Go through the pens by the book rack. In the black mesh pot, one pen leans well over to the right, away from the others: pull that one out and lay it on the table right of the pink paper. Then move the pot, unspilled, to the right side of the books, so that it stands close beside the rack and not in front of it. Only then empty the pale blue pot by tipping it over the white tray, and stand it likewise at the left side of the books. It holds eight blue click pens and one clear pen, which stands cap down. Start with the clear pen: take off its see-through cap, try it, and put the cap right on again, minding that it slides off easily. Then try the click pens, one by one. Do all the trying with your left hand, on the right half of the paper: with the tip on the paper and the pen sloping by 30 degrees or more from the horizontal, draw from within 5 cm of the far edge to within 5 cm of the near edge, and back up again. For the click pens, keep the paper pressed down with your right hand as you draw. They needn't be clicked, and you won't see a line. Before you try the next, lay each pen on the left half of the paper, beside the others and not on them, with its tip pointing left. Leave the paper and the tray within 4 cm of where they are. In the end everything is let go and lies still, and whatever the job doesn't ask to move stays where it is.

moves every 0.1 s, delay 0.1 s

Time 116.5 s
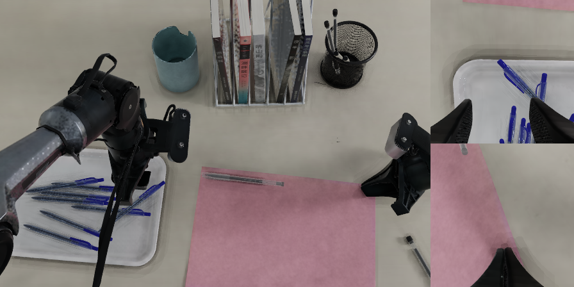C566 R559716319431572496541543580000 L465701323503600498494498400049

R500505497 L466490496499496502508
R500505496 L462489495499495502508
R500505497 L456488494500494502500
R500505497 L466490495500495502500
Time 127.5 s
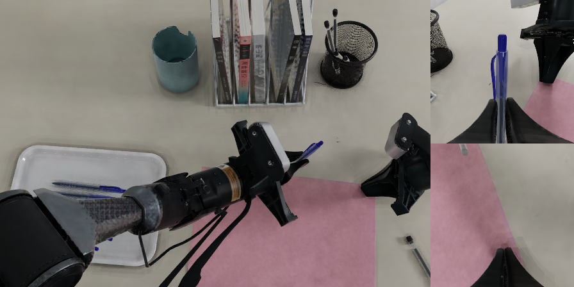C566 R559716319431572496541544580000 L531695325578545543543511410007

R501505497 L521515494495503491493
R501505497 L514519494496502495493
R501505497 L507518495497501497493
R501505497 L504515496
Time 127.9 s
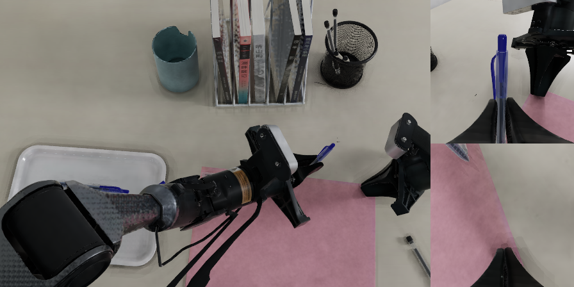C566 R559716319431572496541544580000 L537698324583539539542503409007

R501505497 L504508493
R501505497 L503505490499502500493
R501505497 L504506475499505501493
R501505497 L505507462499507501493
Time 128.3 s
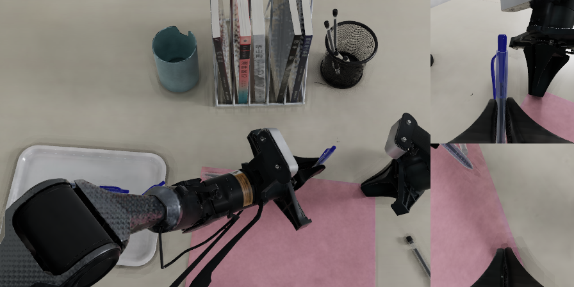C566 R559716319431572496541544580000 L538699323584537539541501409007

R501505497 L504507451499509501493
R501505497 L503508448499510502493
R501505497 L501508456499508502493
R501505497 L499508456499508502494
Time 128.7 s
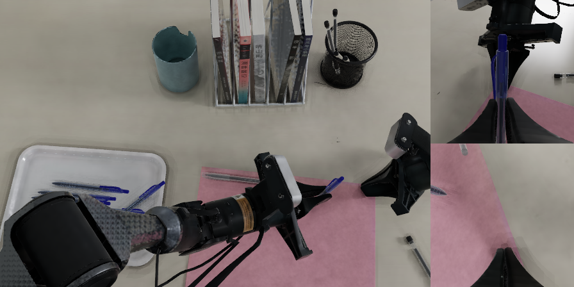C566 R559716319431572496541544580000 L540699310588536531533502406007

R501505497 L497508454499509502494
R501505497 L497508458498508502494
R501505497 L496508456498509502494
R501505497 L494508453499509502494
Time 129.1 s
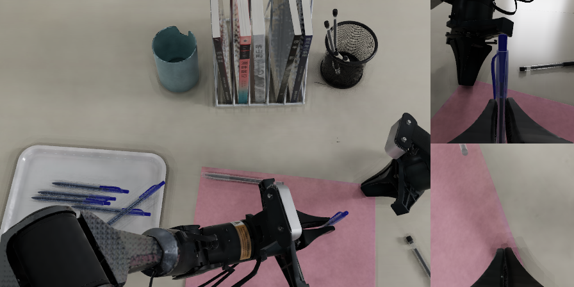C566 R559716319431572496541544580000 L540699299590536524525502403007

R501505497 L493508457499509502494
R501505496 L492508457499509502494
R501505497 L490509456499509503494
R501505497 L492510471499506503494
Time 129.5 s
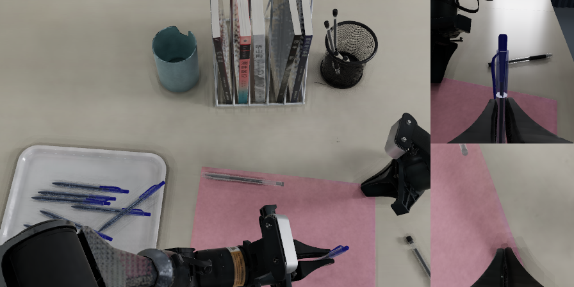C566 R559716319431572496541544580000 L539699287592535516517502401007

R501505496 L495511490499502504494
R501505496 L499510514499496503494
R501505497 L502510529498493503494
R501505497 L502510530498493503494
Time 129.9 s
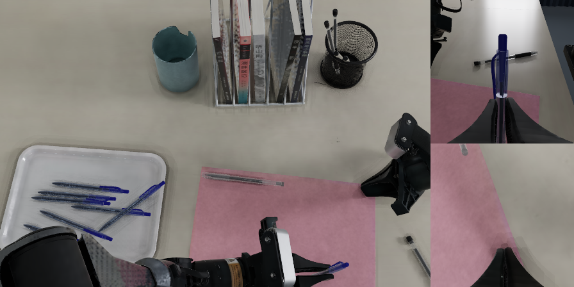C566 R559716319431572496541544580000 L538699283593535513513502401007

R501505497 L501510535498492504494
R501505497 L500510537498492504494
R501505497 L500511534498493503494
R501505497 L499510535498493503494
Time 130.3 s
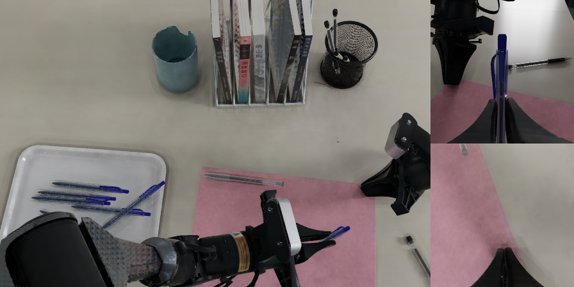C566 R559716319431572496541544580000 L540699296591535522523502403007

R501505497 L498511537498492503494
R501505497 L498510533498493503493
R501505497 L496511534497493503494
R501505497 L495511537497492503494
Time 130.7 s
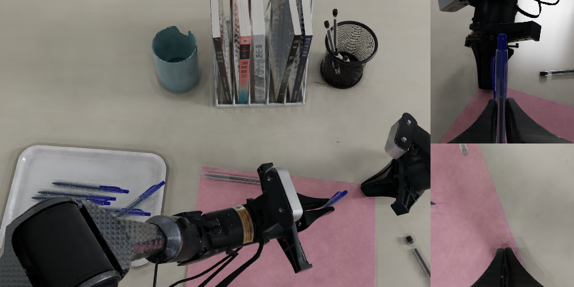C566 R559716319431572496541544580000 L540699308589535530531503405007

R501505497 L495511533498493503494
R501505496 L494510530498494503493
R501505497 L494509526497495503493
R501505497 L495509519497496503493
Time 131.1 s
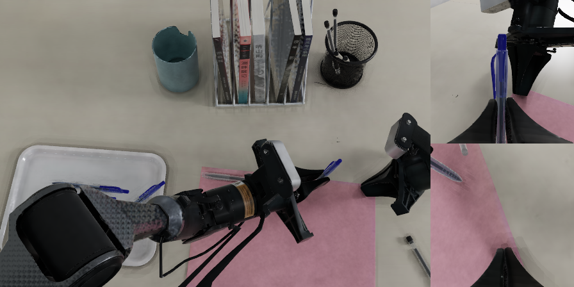C566 R559716319431572496541544580000 L539699320586535537539502408007

R501505497 L497500510498498503493
R501505496 L498490502498499503493
R501505497 L499484499
R501505496 L500481499
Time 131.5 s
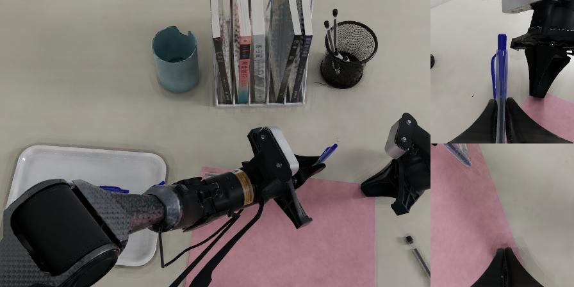C566 R559716319431572496541544580000 L538698324584537540542502409007

R501505497 L500489498
R501505497 L500497498
R501505496 L500502498
R501505497 L500502498
